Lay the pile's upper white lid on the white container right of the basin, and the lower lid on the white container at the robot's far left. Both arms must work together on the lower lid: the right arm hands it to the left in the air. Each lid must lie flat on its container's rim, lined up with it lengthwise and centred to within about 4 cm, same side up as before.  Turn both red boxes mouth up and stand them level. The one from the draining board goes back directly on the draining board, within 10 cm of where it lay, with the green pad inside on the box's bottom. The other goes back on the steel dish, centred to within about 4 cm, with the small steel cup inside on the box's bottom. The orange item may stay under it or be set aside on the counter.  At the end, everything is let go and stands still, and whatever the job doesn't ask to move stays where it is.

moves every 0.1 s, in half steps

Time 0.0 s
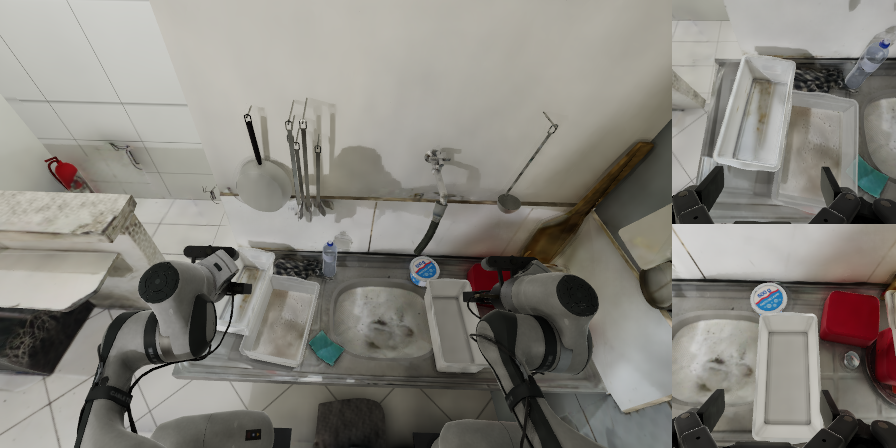C549 R606697356502589546600499497089e589646206 L429695360502589546600500497089e443646211

R545516486501508506500
R591532472503518510500
R634546461504524514500
R655552454508526513500
R657552452508526513500
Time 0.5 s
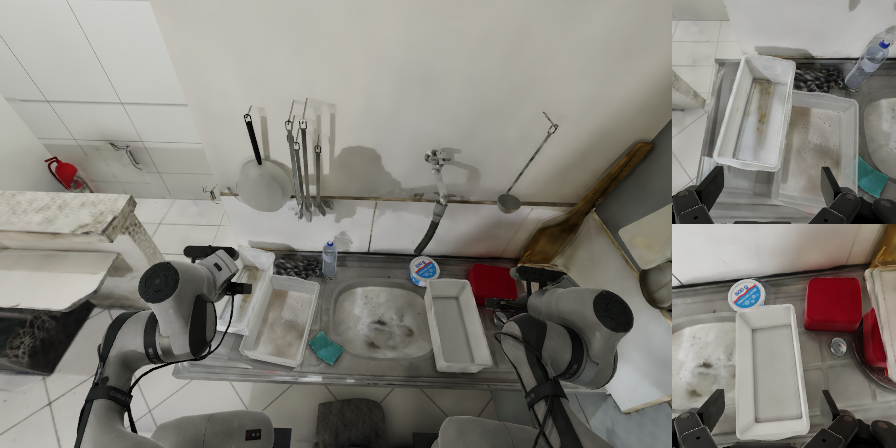C549 R624704350500589547598508484089e586647206 L429695360502589546600500497089e443646211

R653552452508526513500
R653554454506526513500
R656556458503526512500
R660560457503526512500
R666558457502526512500
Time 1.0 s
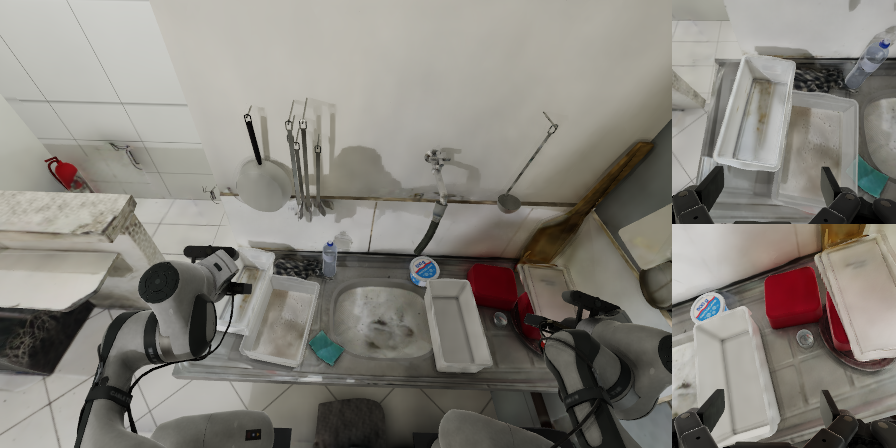C549 R650713342499585552592521467089e583643209 L429695360502589546600500497089e443646211

R670558456500528512500
R674558454498528512500
R674558456498526512500
R672556460498526512500
R624538478497516508500
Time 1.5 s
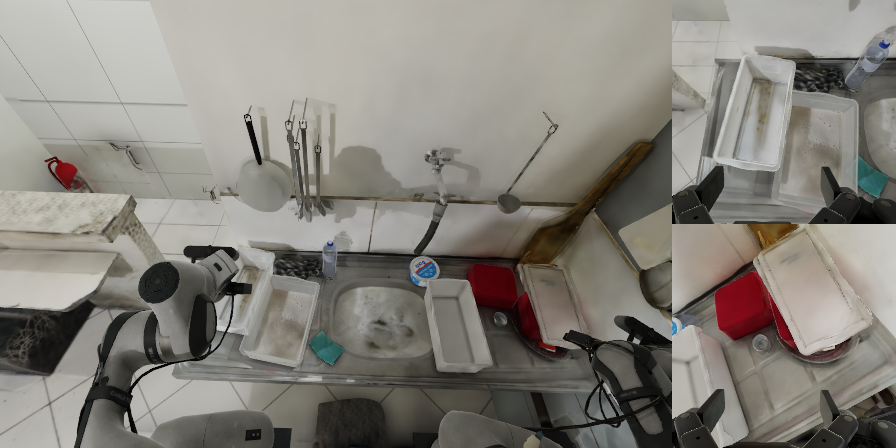C549 R678724332501584554582530451089e593635218 L429695360502589546600500497089e443646211

R580522494497508504500
R541508505
R521500509
R515498506
R513496506
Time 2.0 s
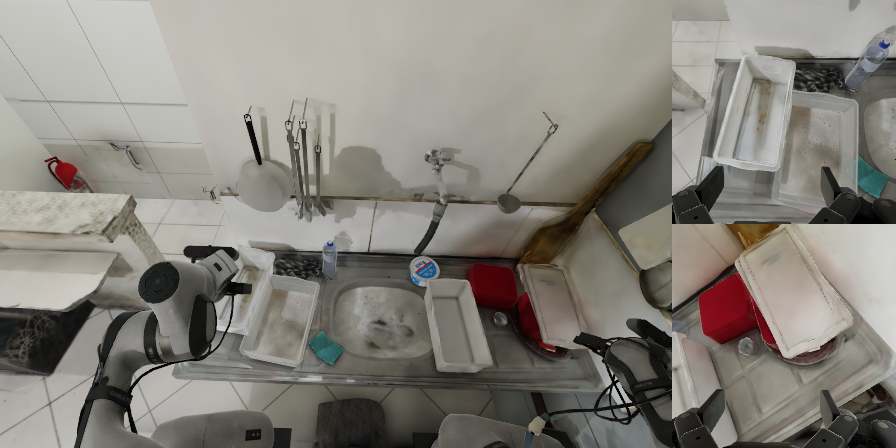C549 R684726331501585553580531449089e598632223 L429695360502589546600500497089e443646211

R513498504
R508500503
R504500501
hold
hold
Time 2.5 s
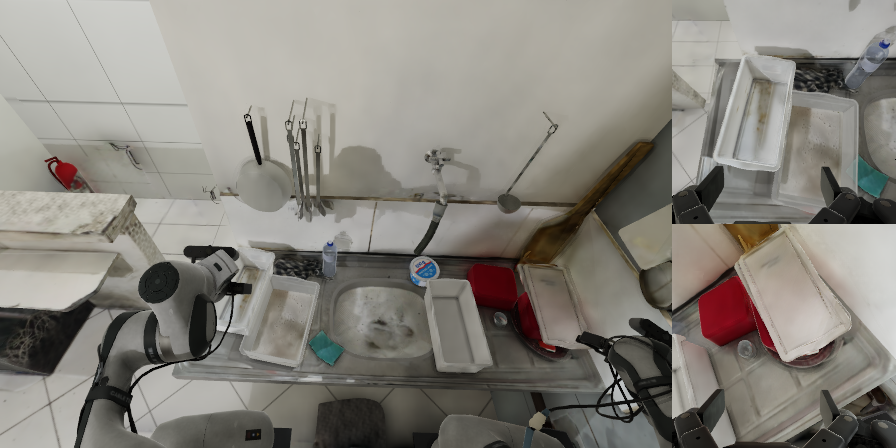C549 R686726332501585553581531449089e600631224 L429695360502589546600500497089e443646211

hold
hold
R502522500516508518460
R506544499533516538460
R512562497547522552460
R512566498554524560464
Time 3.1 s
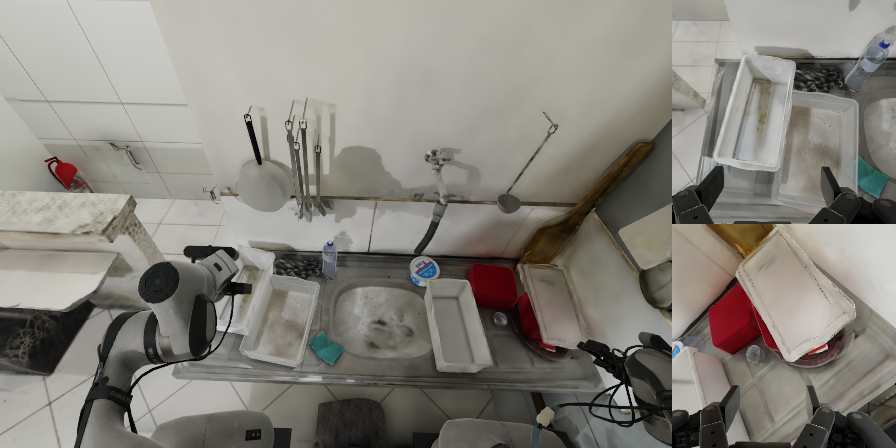C549 R688733330492576564569551448060e607635221 L429695360502589546600500497089e443646211

R509560507560524561475
R504554516562524563485
R503550520567524564495
R501546522569524566500
R503542524571522566500
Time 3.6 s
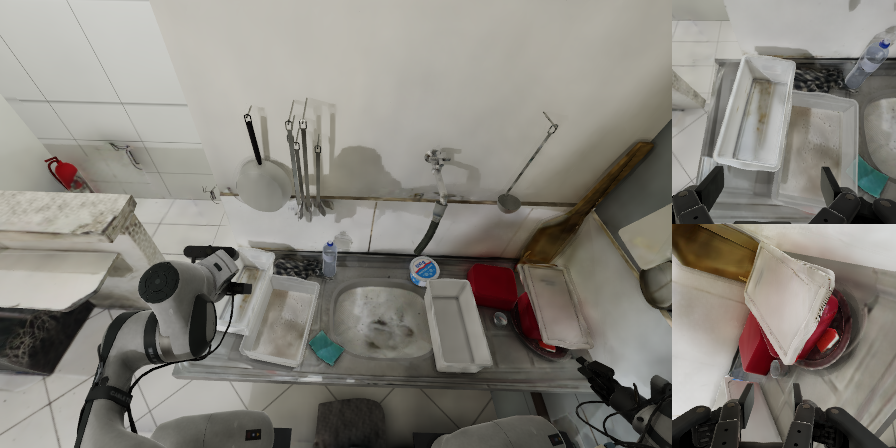C549 R691749328484547587533585460040e623655208 L429695360502589546600500497089e443646211

R507540525573524565500
R514550547563518554500
R519560568554514542500
R520552592540506525500
R520540606526502515500
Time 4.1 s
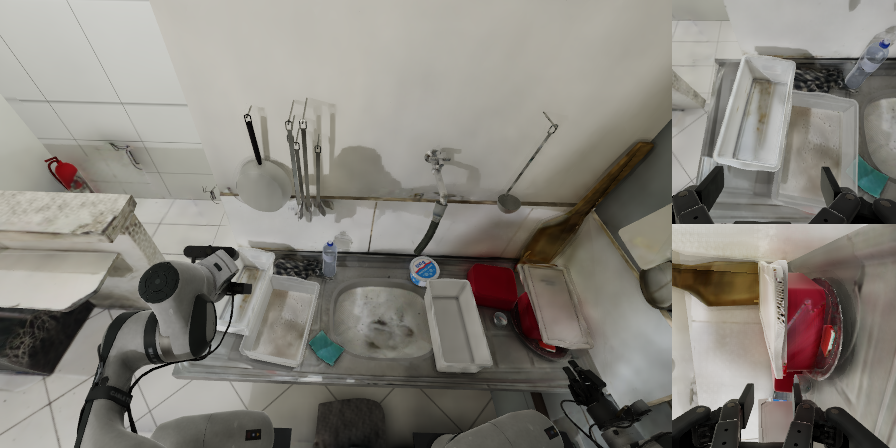C549 R693764334486517598504599484040e632684200 L429695360502589546600500497089e443646211

R520516608517500508500
R517498603511498505500
R511488571508498503500
R507482541508500503500
R505478520508502503500
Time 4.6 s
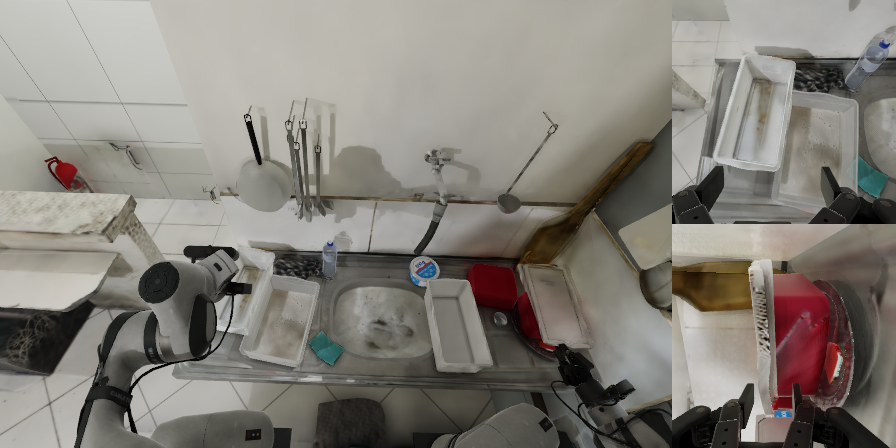C549 R695768347484514598503599486040e642694206 L429695360502589546600500497089e443646211

R503476510508502503500
R501474510508502503500
R499474510508502503500
R497476510508502503500
R497482506506500503500
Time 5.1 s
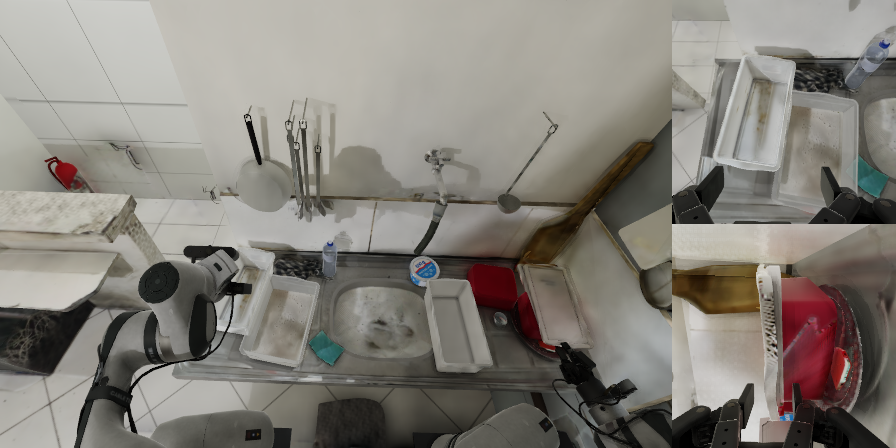C549 R696766348485512598502599489040e642695205 L429695360502589546600500497089e443646211

R494488503
R494494501
R492496499
R494498499
R494500499
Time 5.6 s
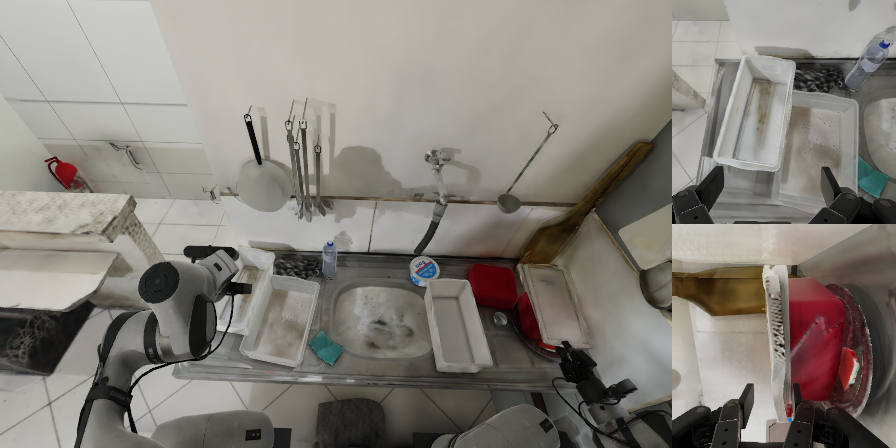C549 R696764349486509599501600491040e641697205 L429695360502589546600500497089e443646211

R496502499
R496504497
R496504497
R496504497498498498460
R498504496498500500460
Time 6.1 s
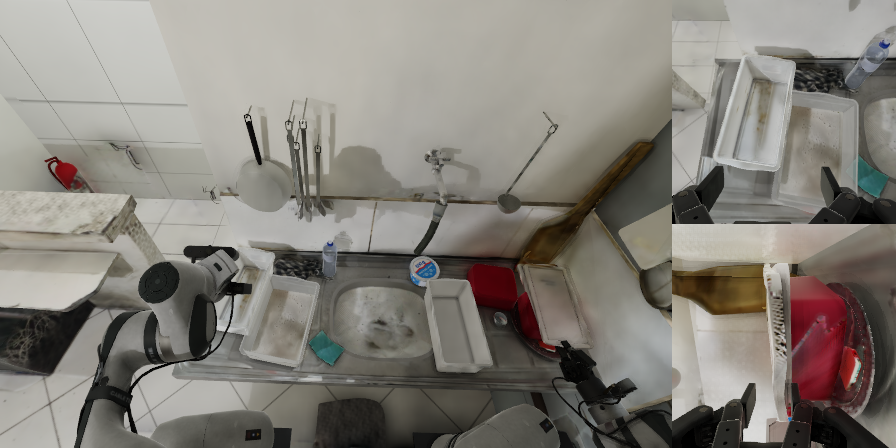C549 R696764349485509598501600491032e641697205 L429695360502589546600500497089e443646211

R498504496498500500463
R498504496498500500474
R498504498498500500484
R498504498498500500492
R498504498498500500492
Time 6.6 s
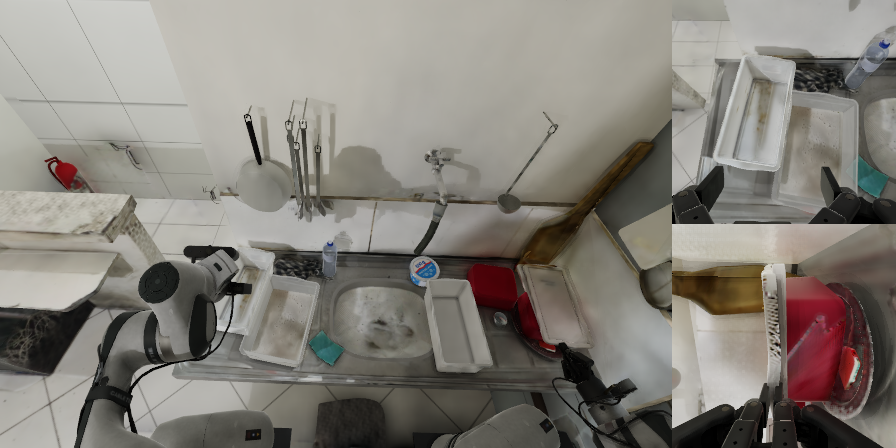C549 R696764348485509598501600491008e641697204 L429695360502589546600500497089e443646211

R498504498498500500492
R498504498
R498504498
R500504500
R500504500
R487470492506496501492
R476434485512494502492
R426424473514486502492
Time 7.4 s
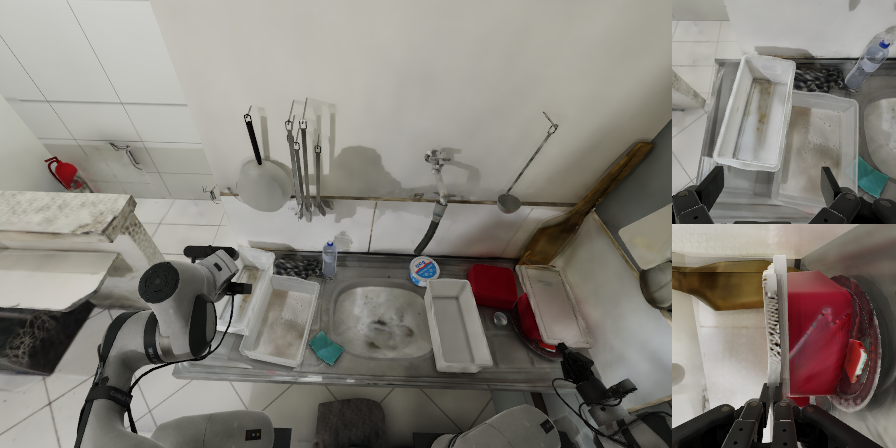C549 R693761347483508598500600492008e639695203 L429695360502589546600500497089e443646211

R385424464514478502492
R346442459510472501493
R327454459508468499493
R321470458504472499493
R321480456504478498493
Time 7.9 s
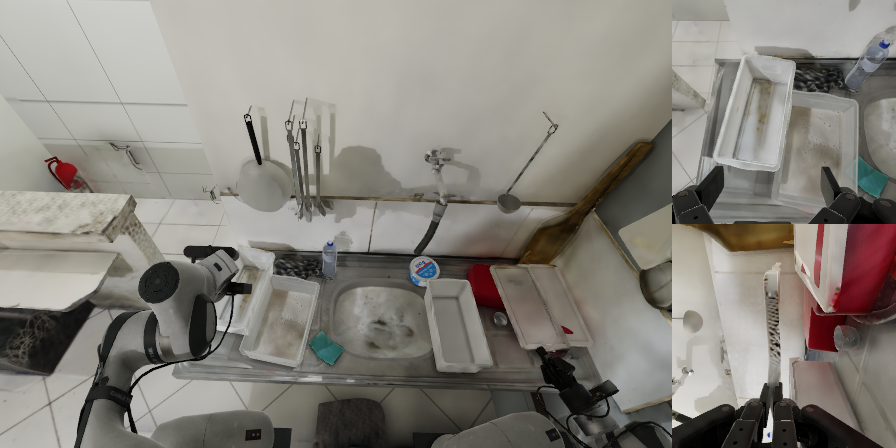C549 R665754340466503594499600497008e627687197 L429695360502589546600500497089e443646211

R323488452502488498493
R322490448503496496493
R322492446505500493493
R324492446505502493493
R330494451505504493493
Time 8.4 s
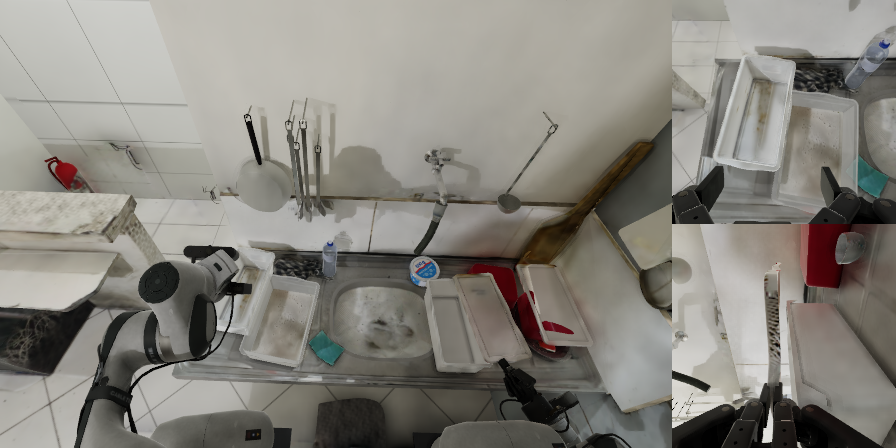C549 R631754331462503593497600496008e608675192 L429695360502589546600500497089e443646211

R337498454505504491493
R367510471505504491493
R397518483505502491493
R437524494505500491493
R466528500505500489493
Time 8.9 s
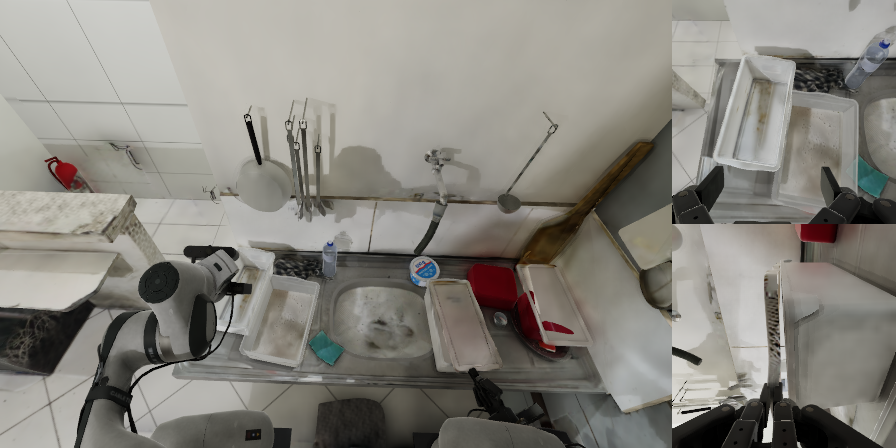C549 R609757325464503593496600495008e595665194 L429695360502589546600500497089e443646211

R488522503505500489493
R497514506505498489493
R505510505505498491493
R507508505505500491493
R509506505505500491493
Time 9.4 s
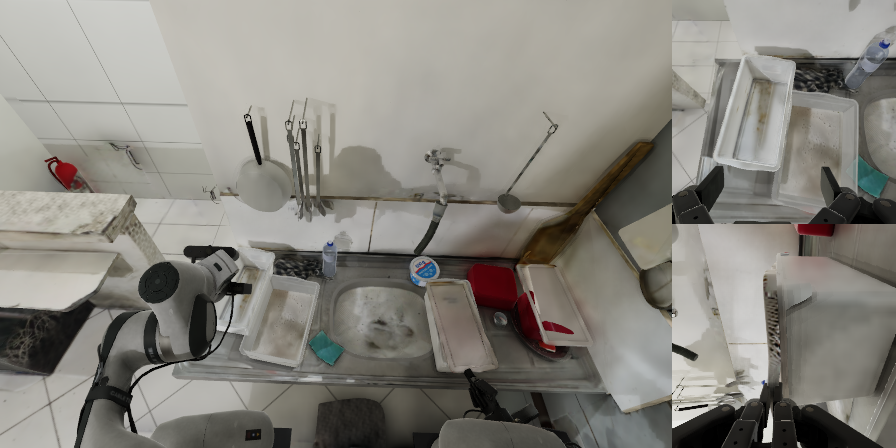C549 R607759325463503593497600495008e597665194 L429695360502589546600500497089e443646211

R511506505505500491493
R511504505505500493493
R511502507505502495493
R509500507
R509498505e506510497
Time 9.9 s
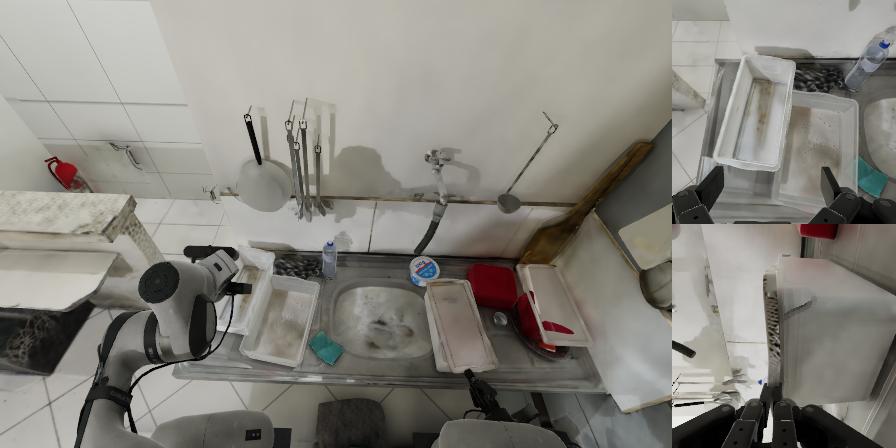C549 R608760326463503593501600497008e598666194 L429695360502589546600500497089e443646211

R506498503e504504499
R504498501
hold
hold
hold
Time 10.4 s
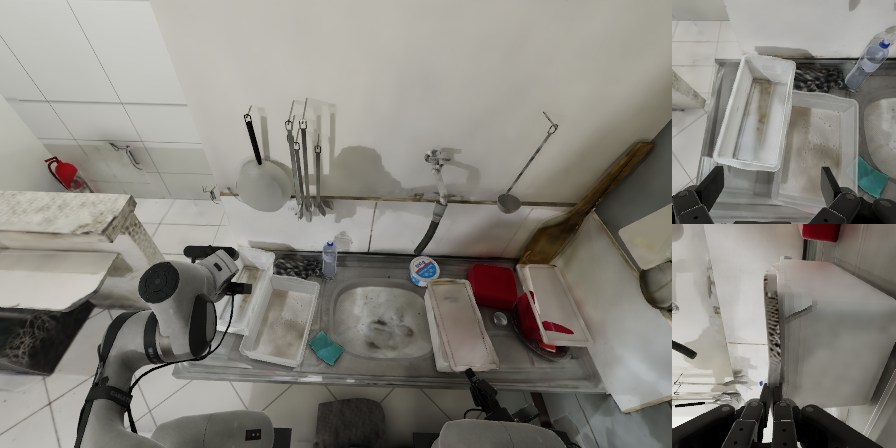C549 R608760326464502593501600498008e598667193 L429695360502589546600500497089e443646211

hold
hold
hold
R496498501
R496498499
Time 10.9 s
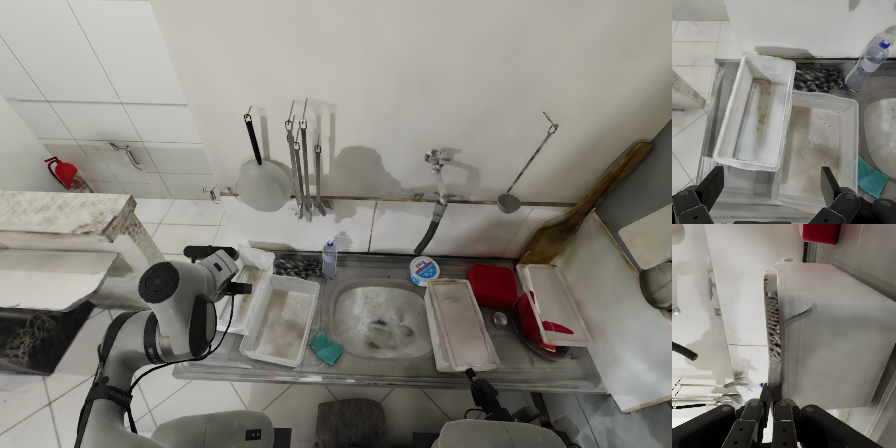C549 R609760326465502594501600498008e599667194 L429695360502589546600500497089e443646211

R496498499
R496498499498498500532
R496498499498498500532
R496498499498498500531
R496498499498498500521
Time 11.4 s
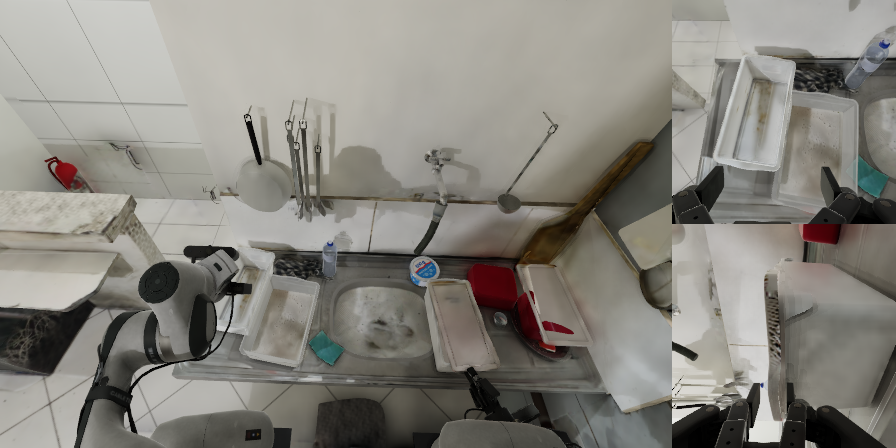C549 R609760326465502593501600498033e599667194 L429695360502589546600500497089e443646211

R496500499498498500512
hold
hold
hold
hold
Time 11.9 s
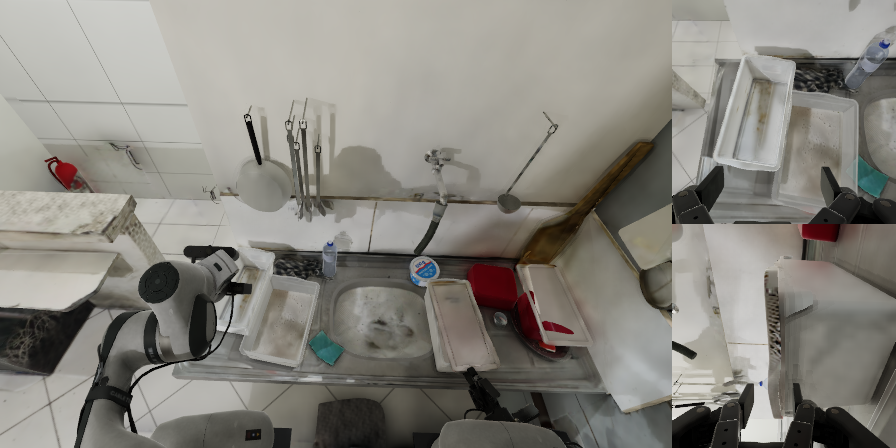C549 R608760326464503593501600498040e599666194 L429695360502589546600500497089e443646211

hold
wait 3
R537500489
R572500477
R609500470500504500500
R635500471500508500500
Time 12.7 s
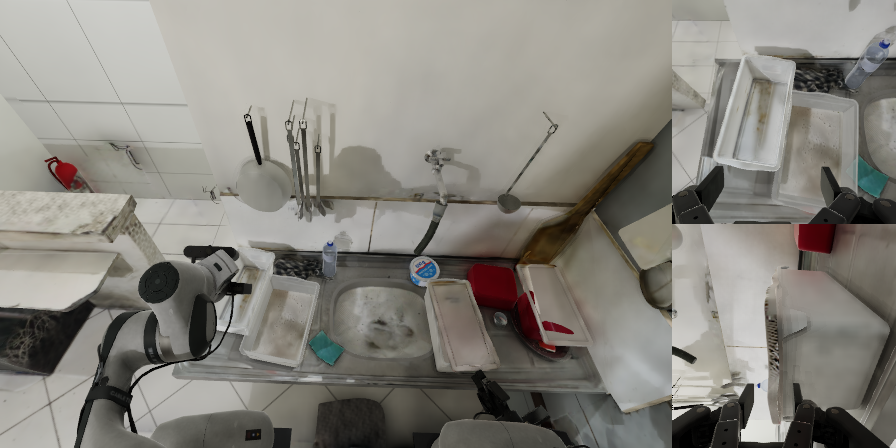C549 R616760323464505593502600495040e600666194 L429695360502589546600500497089e443646211

R659496486498518500500
R678490502498528500500
R690490516498534500500
R695494526498538500500
R696500536502536500500
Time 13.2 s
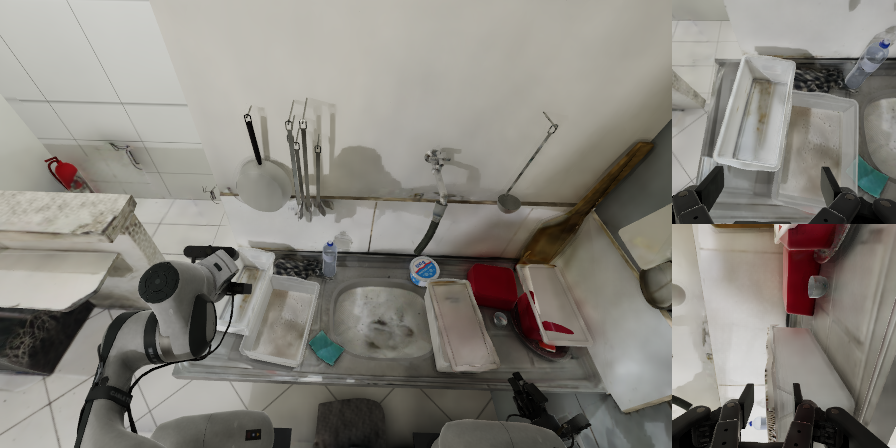C549 R646760323479512597503599489040e604671193 L429695360502589546600500497089e443646211

R695504544504534501500
R698508549506532503500
R698512553506530503500
R699514555506530503500
R698516553506530503500
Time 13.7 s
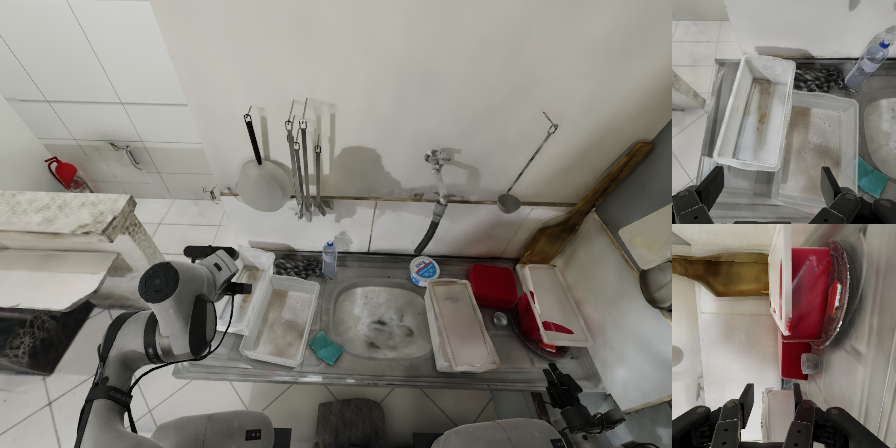C549 R678762331495513599502599487040e617686193 L429695360502589546600500497089e443646211

R678520564507528505500
R656524573507524505500
R615524582507518505500
R584524588507512505500
R557520583507510505500
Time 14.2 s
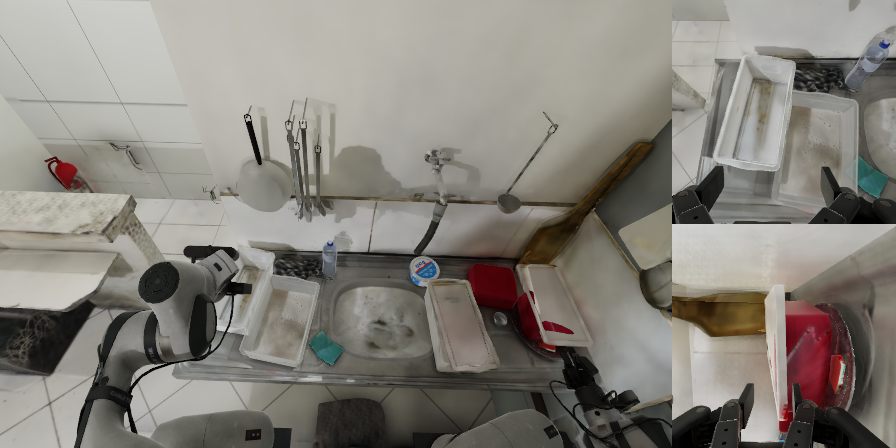C549 R698765345503513599501599487040e634699199 L429695360502589546600500497089e443646211

R544514577507510505500
R534510548506510503500
R531508522504510503500e516536514
R529508502504510503500e505522505
R529510492502510502500
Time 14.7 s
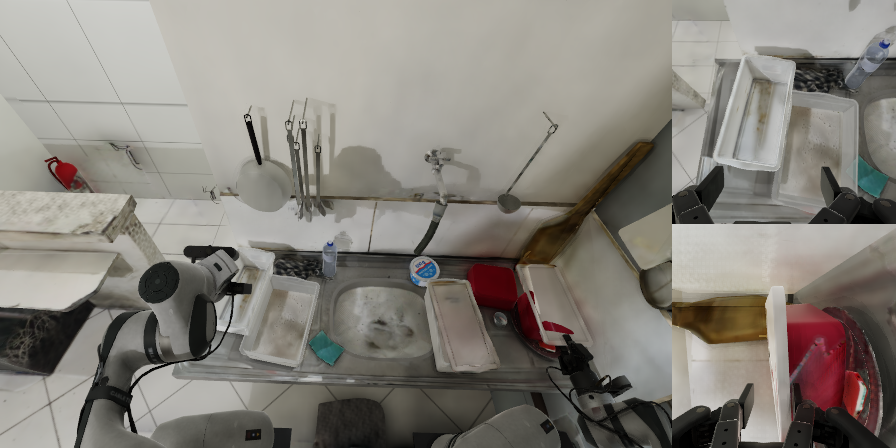C549 R700765354504511599499599489040e640705204 L429695360502589546600500497089e443646211

R525510491502508500500
R521512493502506498500
R516510496
R510508499
R504506499
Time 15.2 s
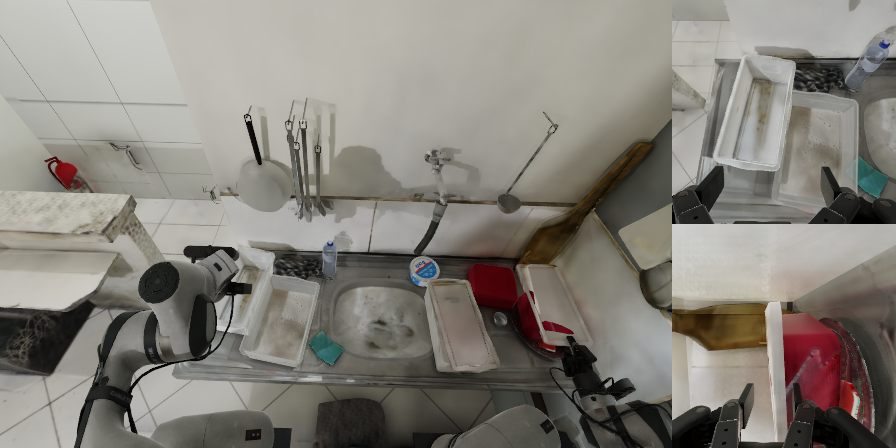C549 R703766353506511599499599489040e640706204 L429695360502589546600500497089e443646211

R500506500
hold
hold
hold
hold
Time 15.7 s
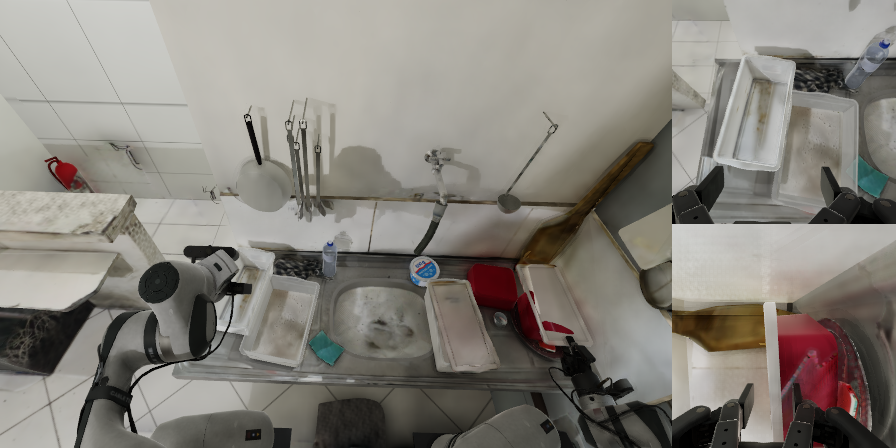C549 R704767353507510599499600490040e640707204 L429695360502589546600500497089e443646211

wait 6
R496498501
R496498501
R496498501
R496498501
R496498501
R498498500498498500460
R498498500498500500460
R498498500498500500463
R500500498498500500474
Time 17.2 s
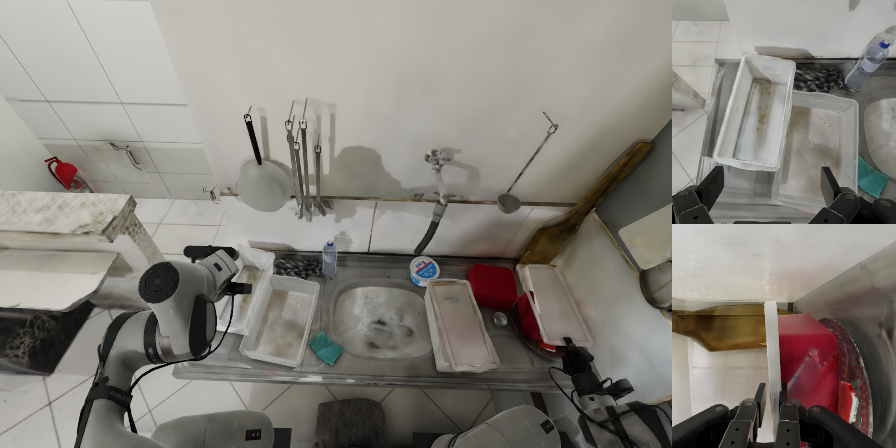C549 R703766353507510599499600491014e640707204 L429695360502589546600500497089e443646211

R500500498498500500484
R500502498498500500490
R499508496498500502491
R499510496498500502491
R499510496
R499510496
R499510496
R499510496
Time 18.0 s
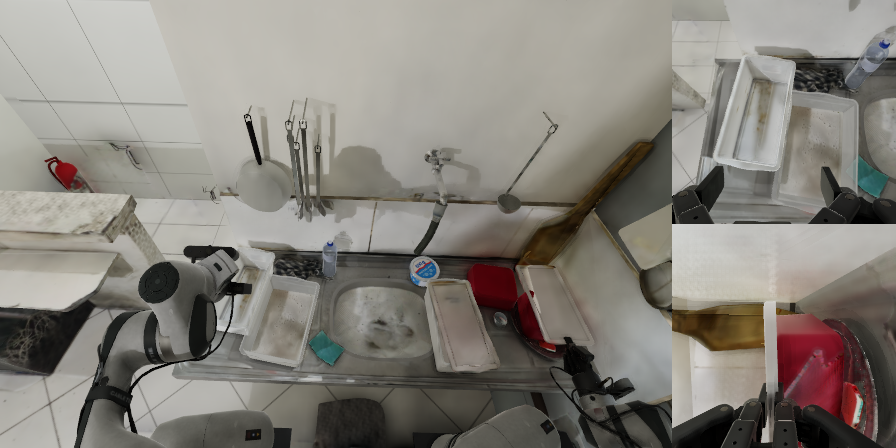C549 R703765353507509599500600491010e639707204 L429695360502589546600500497089e442646211

R490474487506498501491 L525514503499504480461
R481438478514494500491 L549530508497510460461
R448410470516480502491 L572542511495514442464
R419392464518466502491 L585548515496518434473
R387392464512450500492e472378483 L587548521495520432482
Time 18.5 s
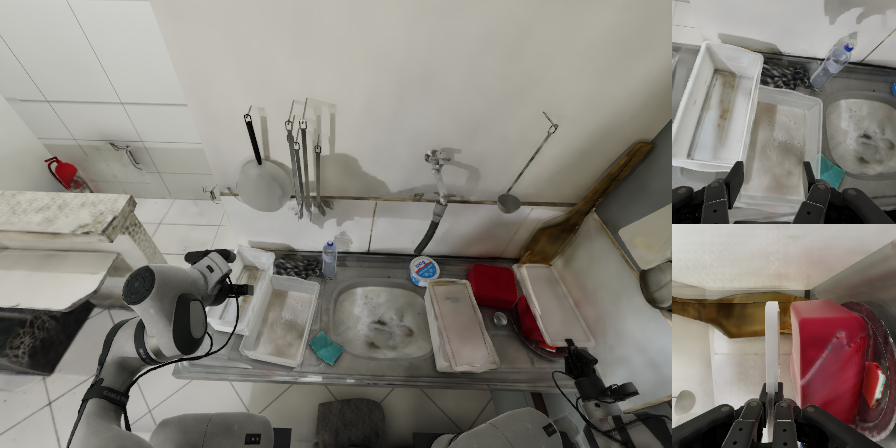C549 R697757349499502600498600498009e635701201 L438701360528586543596473492054e434644213

R365402467506440497492e481368496 L587548521498520434491
R353414468499434496492 L587546521496518434500
R347422471496430497492 L587546521496518434500
R345428473496430497492 L589546519494520434500
R345432473498430496492 L591546519492522437500
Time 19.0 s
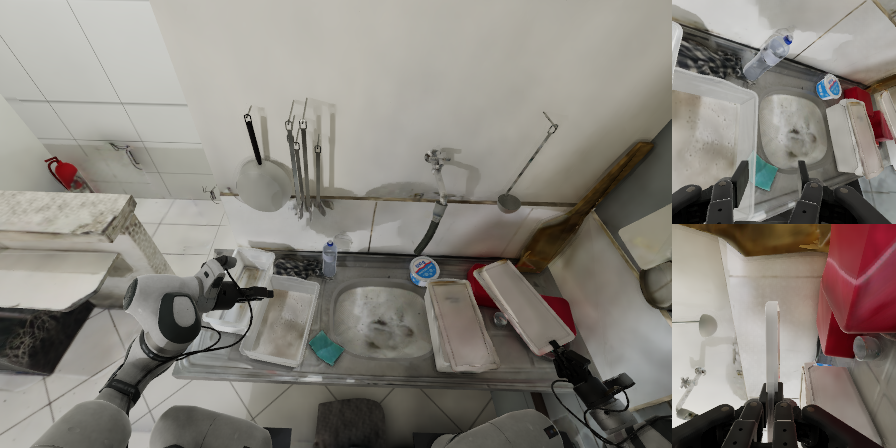C549 R671744342461500592498600499009e633682201 L454709362567566534574434483050e414638224

R341442486499430496492 L597548516486524439500e400452636
R337452499501430496492 L603548515485526443500e414448664
R333462515501430496492 L604548513479532448500
R330466524503430496492 L606546513478538452500
R330466526503428496492e567504554 L608544510474542457500
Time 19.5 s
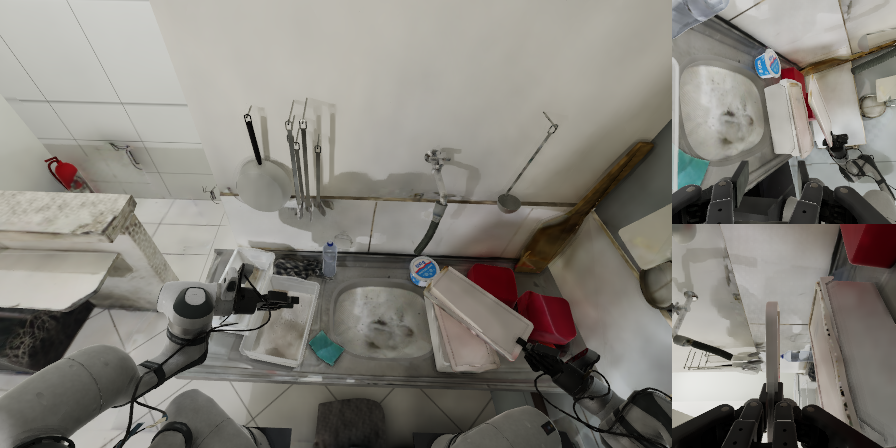C549 R640738342427502568499600497009e638673208 L475718361592537513539410482050e398632251

R330466524504428498492e572510559 L610546512475546461500
R333466521506430497492 L600544513476544471500
R385470515506450499492 L579538516484536482500e580472700
R387468514508450499492 L571528517488534483500e552500669
R430472507508466499492 L558520513490528487500
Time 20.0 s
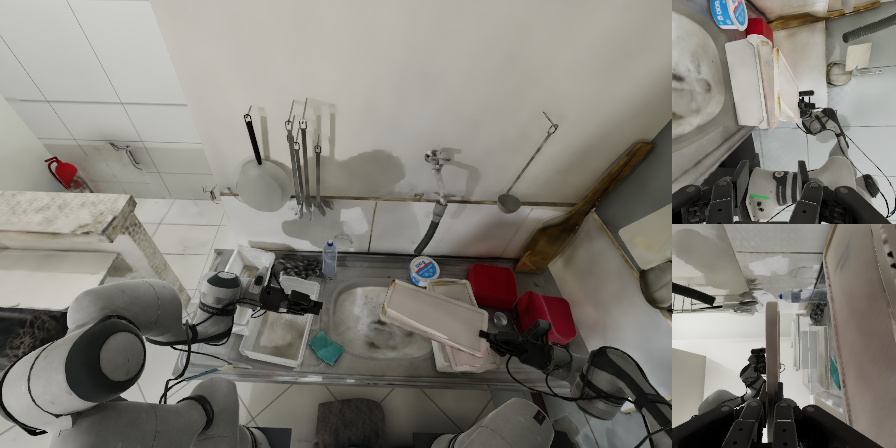C549 R613736346407503538502600496009e650673220 L493726360597520485518402490050e402628289

R408468510508458501492 L575518507485534478500
R385464513508450501492 L593520500480540468500
R405466512508458503492 L604518495478538469500e419636657
R437470512508472503492 L610516494476532469500
R477474509510486503492 L597508500481518476500
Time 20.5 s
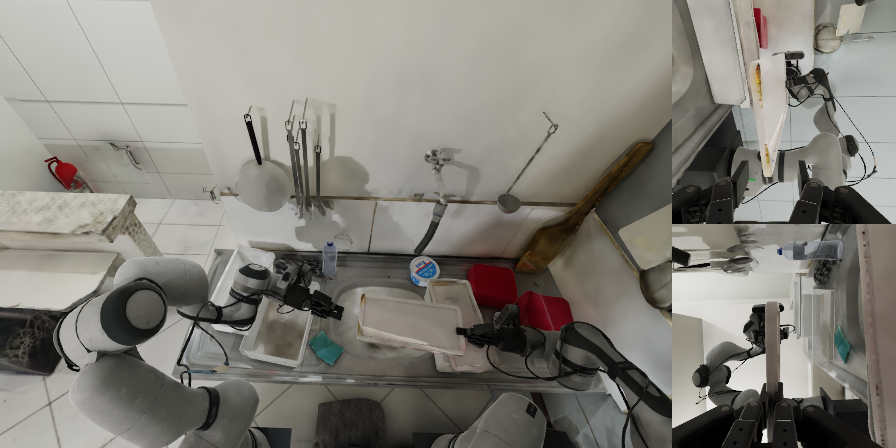C549 R596735347401504516503600495009e658672231 L510730357593506463505400496050e399640312

R503476506510494503492 L583504506486508486500
R511476505510498503492 L573502507491502491500
R511474505511498505492 L569500505496500497500e491548543
R507474505509498505492 L552498510e494536529
R503478506507498505492 L534494512
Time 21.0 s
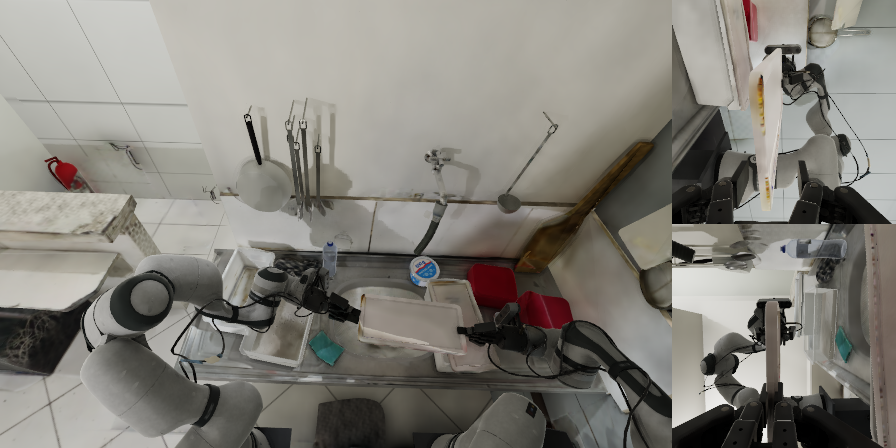C549 R597733347401503515503600498009e658674231 L522731356592501460501400499050e396649322

R499484504504498503492 L518492516
R496492502 L510494517
R498496502 L510494515
R498500500 L510494513
L509494511
